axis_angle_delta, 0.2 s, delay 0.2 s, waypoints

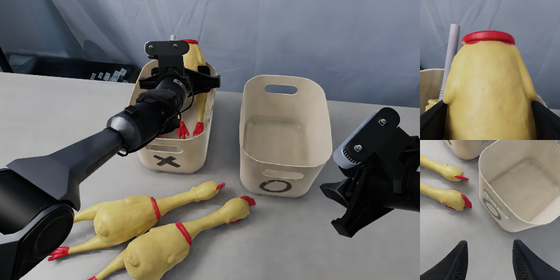R 336 -172 244, 47 41 -78, 77 -63 14, 42. L 625 106 171, 91 -2 -41, 3 -99 11, 69. Camera 71 -16 651, 61 8 -79, 12 -99 0

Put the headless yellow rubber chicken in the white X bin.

right position: 0.0 0.1 0.0; rotation: 0.39 0.49 0.78 0.2; gripper: 4.2
left position: 0.0 -0.3 -0.9; rotation: 0.39 0.57 -0.72 1.3; gripper: 3.0
